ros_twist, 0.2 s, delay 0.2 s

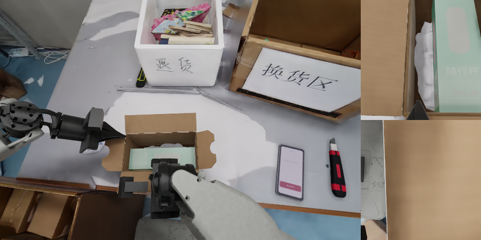R 340 46 106, -5 25 -97, 99 12 -2, 88. L 461 170 157, 9 -75 -65, -99 -12 0, 0. Camera 337 -30 615, 37 8 -92, 10 -99 -5

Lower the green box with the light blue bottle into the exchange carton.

right_twist: {linear: {x: 0.052, y: 0.006, z: -0.008}, angular: {x: 0.00, y: 0.00, z: 0.00}}
right_gripper: {position: 0.089}
left_twist: {linear: {x: 0.003, y: 0.004, z: 0.001}, angular: {x: 0.01, y: 0.01, z: 0.01}}
left_gripper: {position: 0.000}
